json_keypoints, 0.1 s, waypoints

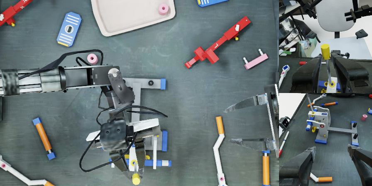R -45 -209 185, -16 91 -39, 99 16 -1, 58. L -147 5 206, -96 -22 -19, -21 97 -10, 15. Camera 3 6 871, 3 -2 -100, 0 -100 2
{"right": {"points": [-26.5, -318.1, 231.8, -83.8, -215.5, 185.7, -6.7, -202.6, 184.9]}, "left": {"points": [-32.0, 31.5, 228.2, -150.4, 21.4, 204.1, -143.2, -12.2, 207.6]}}

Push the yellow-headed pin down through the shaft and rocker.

{"right": {"points": [-26.0, -318.8, 230.2, -84.5, -216.4, 184.9, -6.5, -202.9, 183.7]}, "left": {"points": [-17.2, 36.5, 212.1, -136.1, 19.2, 203.6, -131.7, -0.2, 205.4]}}
